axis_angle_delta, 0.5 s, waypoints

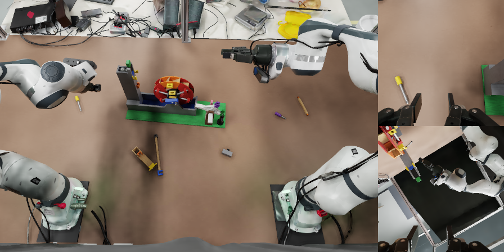R 444 -148 443, 1 100 1, -86 0 52, 43. L 441 440 201, 45 6 -89, -5 -99 -9, 43. Camera -186 -5 1092, 45 -1 -90, 1 -100 2

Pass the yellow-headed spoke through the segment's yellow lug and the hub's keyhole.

right position: 0.1 0.7 1.1; rotation: -0.72 0.65 0.23 3.0; gripper: 4.2
left position: 2.2 13.7 -12.6; rotation: -0.25 0.30 0.92 31.1; gripper: 4.3
